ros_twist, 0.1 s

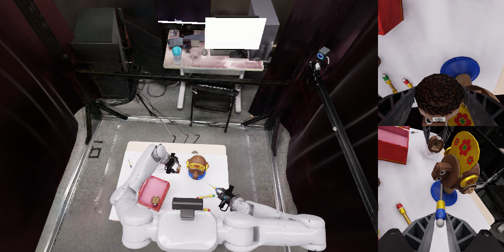R 268 -165 227, 62 53 -58, 78 -48 39, 11. L 413 84 181, -9 -47 -88, 98 -17 0, 58. Camera -105 -16 1518, 54 3 -84, 4 -100 -1

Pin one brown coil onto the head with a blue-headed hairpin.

right_twist: {linear: {x: 0.028, y: 0.013, z: 0.032}, angular: {x: -0.10, y: -0.04, z: 0.14}}
right_gripper: {position: 0.000}
left_twist: {linear: {x: 0.055, y: -0.019, z: -0.024}, angular: {x: 0.00, y: 0.00, z: 0.00}}
left_gripper: {position: 0.016}
